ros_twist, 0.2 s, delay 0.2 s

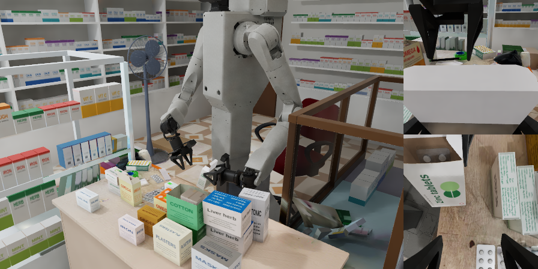R 377 139 152, -20 47 -86, 93 38 -1, 61. L 298 216 128, 45 -89 -5, -89 -45 1, 69. Base. Head 0 66. Camera 1056 1335 813, -51 -79 -34, -84 54 0

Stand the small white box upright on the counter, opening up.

right_twist: {linear: {x: 0.089, y: -0.070, z: -0.087}, angular: {x: -0.59, y: -0.24, z: -0.08}}
right_gripper: {position: 0.062}
left_twist: {linear: {x: 0.000, y: 0.000, z: 0.000}, angular: {x: 0.00, y: 0.00, z: 0.00}}
left_gripper: {position: 0.066}
cmd_vel: {linear: {x: 0.000, y: 0.000}, angular: {z: 0.00}}
head: {pan: 0.00, tilt: 0.00}
